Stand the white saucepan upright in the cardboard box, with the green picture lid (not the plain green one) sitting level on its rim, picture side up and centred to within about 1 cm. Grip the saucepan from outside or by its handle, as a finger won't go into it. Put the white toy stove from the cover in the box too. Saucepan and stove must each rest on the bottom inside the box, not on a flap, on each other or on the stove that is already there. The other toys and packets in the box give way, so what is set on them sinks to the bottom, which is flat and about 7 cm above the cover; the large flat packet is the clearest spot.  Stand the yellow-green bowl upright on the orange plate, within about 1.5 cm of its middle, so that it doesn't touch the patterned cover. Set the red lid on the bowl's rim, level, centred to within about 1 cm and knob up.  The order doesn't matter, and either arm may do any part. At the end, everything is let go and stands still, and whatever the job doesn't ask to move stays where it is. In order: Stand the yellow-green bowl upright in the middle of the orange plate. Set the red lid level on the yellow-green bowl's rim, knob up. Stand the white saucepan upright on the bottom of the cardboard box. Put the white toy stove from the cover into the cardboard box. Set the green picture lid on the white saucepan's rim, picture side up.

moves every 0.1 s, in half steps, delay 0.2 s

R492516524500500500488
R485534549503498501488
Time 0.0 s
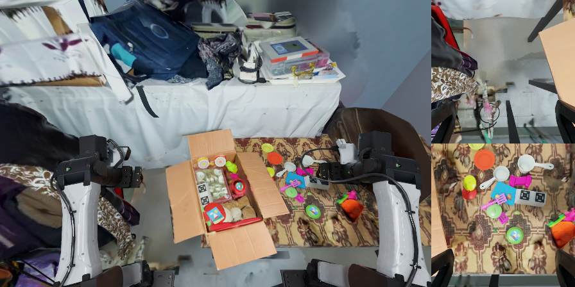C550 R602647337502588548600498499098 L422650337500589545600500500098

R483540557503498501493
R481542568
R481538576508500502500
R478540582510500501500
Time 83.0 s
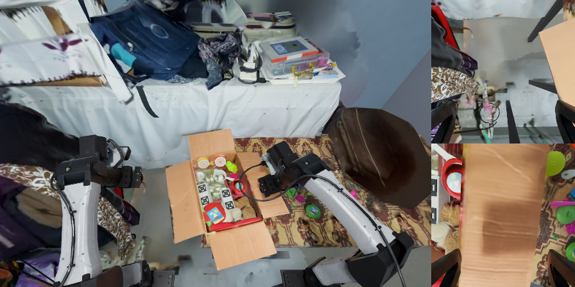C550 R553669338490595528594500534084 L422650337500589545600500500098

R559488487503496505500
R554488483503492505500
R557492481503490505500
R578496479502494503500
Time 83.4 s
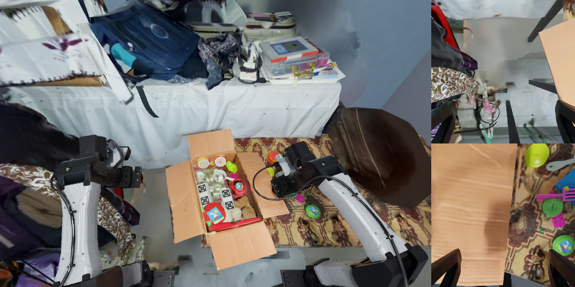C550 R565670337490596528594500534084 L422650337500589545600500500098

R555492482502494503500
R550500481502490503500
R553510481503490505500
R570518479503492505500
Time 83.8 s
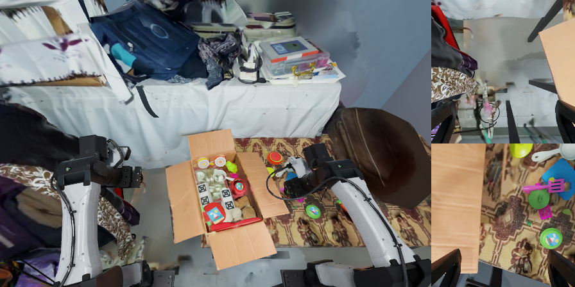C550 R576671335490596527594500534084 L422650337500589545600500500098

R548504489507492503500
R540508495511488505500
R543520495512488504500
R559534491512492507500
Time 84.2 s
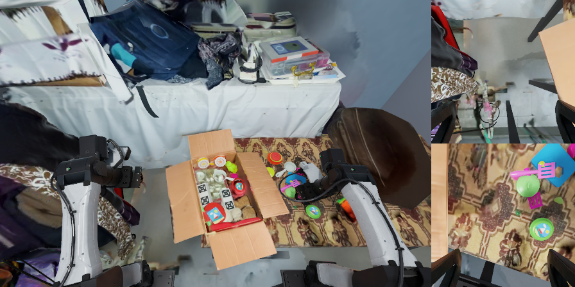C550 R587675332489596524594501535084 L422650337500589545600500500098

R539518498512492504500
R531520503515488504500
R532528505517488503500
R546546500515490504500
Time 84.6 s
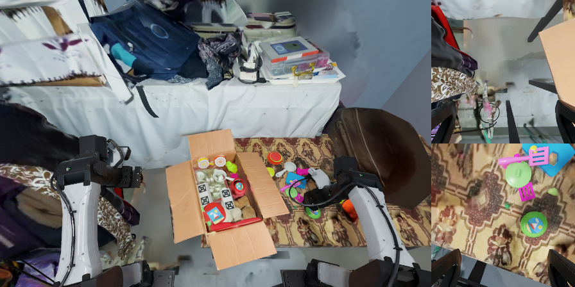C550 R596682329488596524593503536084 L422650337500589545600500500098

R534526504514492503500
R531528510517490503500
R533538514517490503500
R537552509515492504500
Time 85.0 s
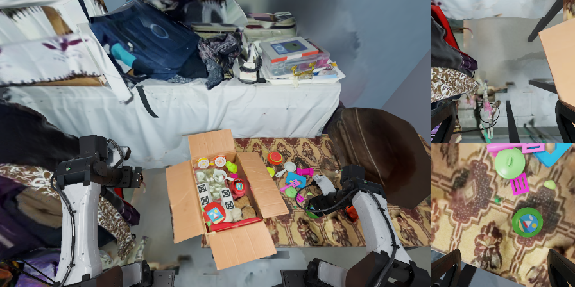C550 R603690328487596526593503538084 L422650337500589545600500500098

R528538510512494504500
R518530519514494503500
R511526524513494501500
R506530520511496502500
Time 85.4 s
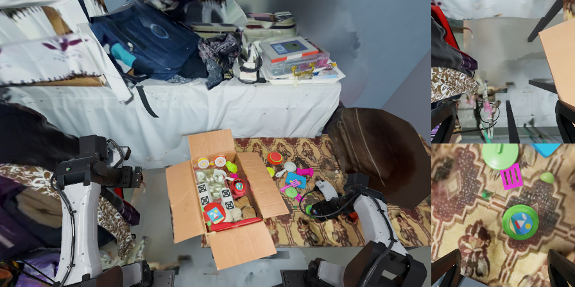C550 R608698327485595527592503539084 L422650337500589545600500500098

R507526517509498503500
R506518516509500503500
R506512516508500504500
R505510514508500504500
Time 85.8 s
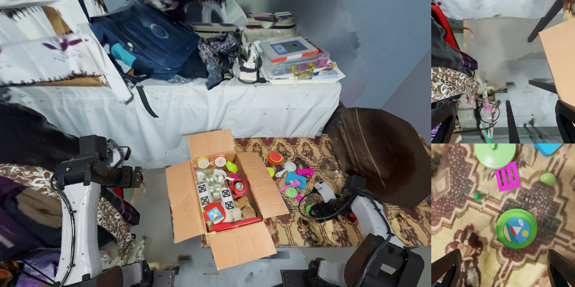C550 R610704328486595529591501542084 L422650337500589545600500500098

R503510512508500504500
R501512509506500506500
R501510509506500506500
R500506507506502506500
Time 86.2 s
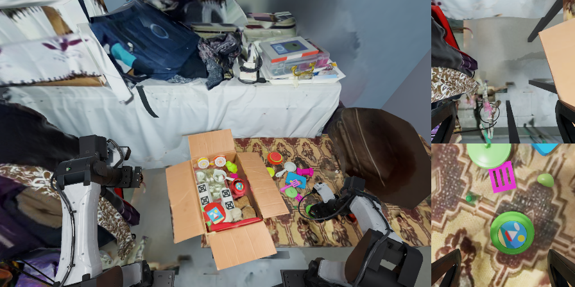C550 R611707330486594530591500542084 L422650337500589545600500500098

R499500506506502506500
R498496504505502504500
R498494504505502504500
R498494504503502505500
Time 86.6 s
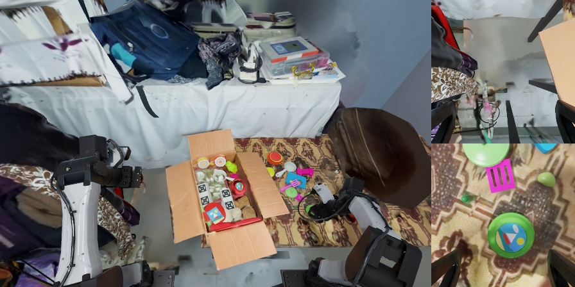C550 R611709330486594530591500542084 L422650337500589545600500500098

R497494502503502505500
R497494502503502505500
R497494502503502505500
R497494502503502505500
R497494502503502505500
R497494502503502505500
R497494502
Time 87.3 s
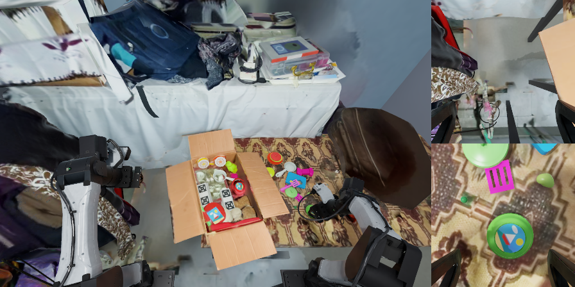C550 R611709330486594530591500542084 L422650337500589545600500500098

R498496501
R498496501
R501496502
hold
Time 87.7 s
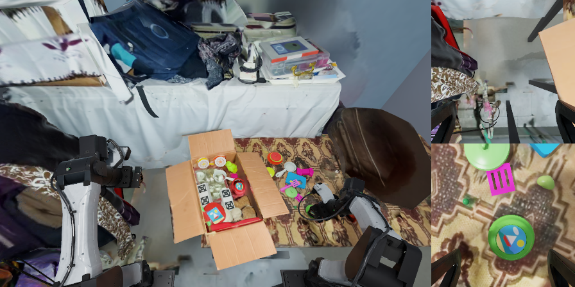C550 R611709330484594531591501542084 L422650337500589545600500500098

hold
hold
hold
R501496502
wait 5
R503516505
R504532507
R504544507
R502540503
R504538502
R505532504
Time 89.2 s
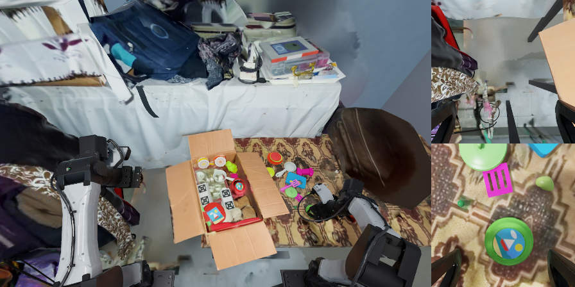C550 R611711331485593533591500542084 L422650337500589545600500500098

R503536501
R500536500
R499534498
R500532500
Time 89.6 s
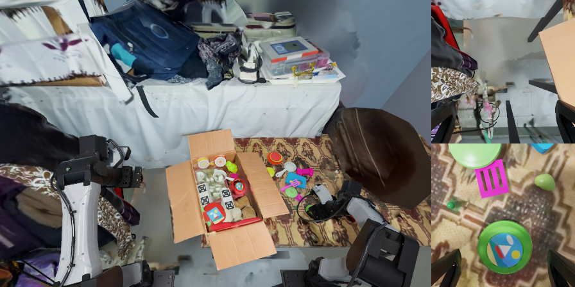C550 R612714332485593533591500541084 L422650337500589545600500500098

R501532497
R499528496
R498524494
R497518495
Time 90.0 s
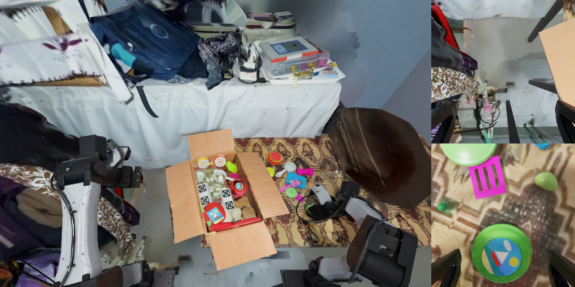C550 R613717333485593534591500541084 L422650337500589545600500500098

R496518493
R494518492495498503500
R494518492495498503500
R493518490495498503500
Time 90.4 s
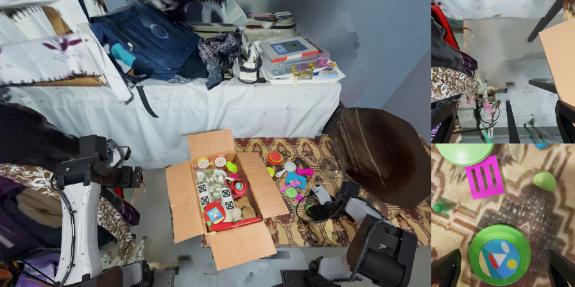C550 R613718334485593534591499541084 L422650337500589545600500500098

R494518492495498503500
R495518489495498503500
R495518489495498503500
R495518489494498502500
R493518490494498502500
R494518492494498502500
R494518492494498502500
R493518490494498502500
R494518492494498502500
R494518492494498502500
R494518492494498502500
R493518490494498502500
R494518492494498502500
R494514492494498502500
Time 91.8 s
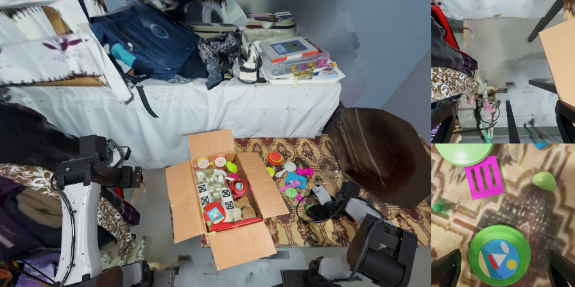C550 R613718333485593534591500541084 L422650337500589545600500500098

R496512493
R497510492
R497510492
R497510492
R496510493
R496512493
R497512495
R497510495
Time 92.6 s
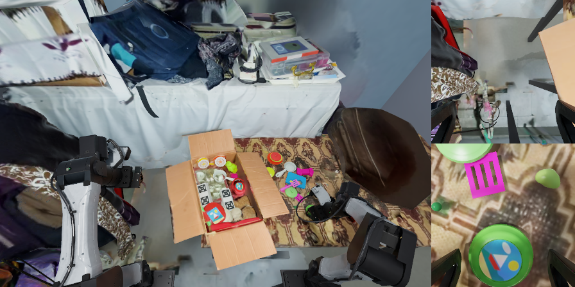C550 R613719333484593533591501541084 L422650337500589545600500500098

R498510494
R498508494
R498508494
R497508495
R497508495
R497508495
R498508494
R498508494
R499508496
R499508496
R499506496
R498506497
R498506497
R499506496
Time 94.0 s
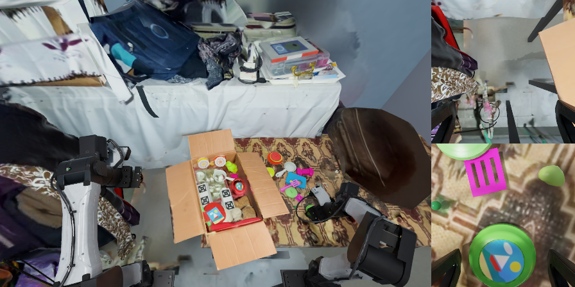C550 R613720333484593533591501541084 L422650337500589545600500500098

R499506496
R499504496
R498504497
R499504496
R499504496
R499504496
R498504497
R498504497
R501504497
R501504497
R501504497500500500472
R501504497499500498472
R499504498499498498485
R499504498499498498493
R501504497499500498493
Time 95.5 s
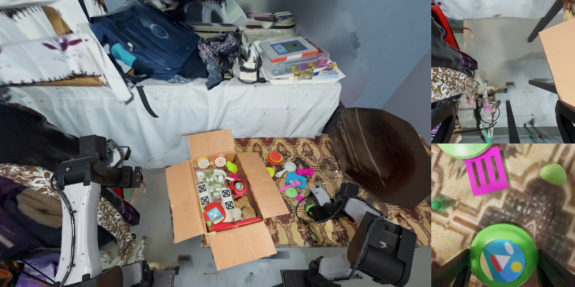C550 R612720333484593532591502541064 L422650337500589545600500500098

R501504497499500498493
R504464502505500497460
R506426506510500493490
R495382513513498491490
R484354523515496490490
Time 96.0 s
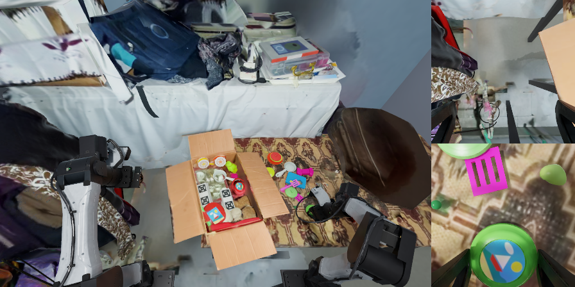C550 R612719332484593533591501541064 L422650337500589545600500500098

R449360520506496494490
R416382508494496499490
R400398498488498503490
R402400494485502503490
